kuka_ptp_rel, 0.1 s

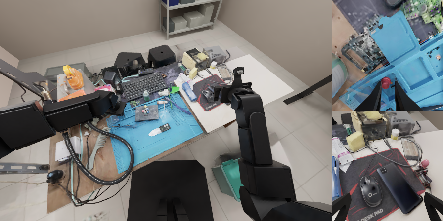R joints -1 10 -2 -110 -2 2 54, 555 -270 158, 84 -9 -54, 0 -99 16, 99. L joints 43 -46 -78 92 71 36 -60, 506 263 20, 8 -1 -100, -19 -98 -1, 17. Torso joints 60. Base. Camera 217 23 565, 48 -2 -87, -3 -100 0

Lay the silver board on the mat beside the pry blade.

L: PTP_REL {A1 0.00, A2 0.00, A3 0.00, A4 0.00, A5 0.00, A6 0.00, A7 -0.60}
L: GRIP(17.9)
